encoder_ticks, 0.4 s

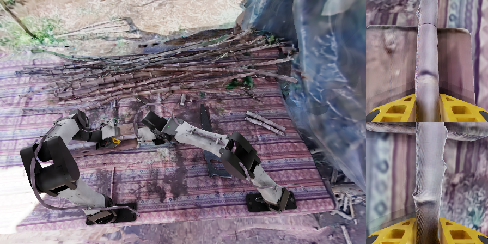R joints 56 138 114 -39 4 -44, 327 142 32, 30 35 -89, 93 9 35, 19. L joints 17 109 65 -56 42 104, 312 316 34, 8 -66 -74, -99 -13 2, 19. Camera 4 36 872, 41 -3 -91, -7 -100 0
2687,3618,3348,1602,2089,1552,19,2245,3291,2793,1409,2520,3226,19

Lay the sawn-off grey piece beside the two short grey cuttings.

2665,3577,3264,1676,2027,1527,0,2247,3292,2793,1408,2520,3226,0
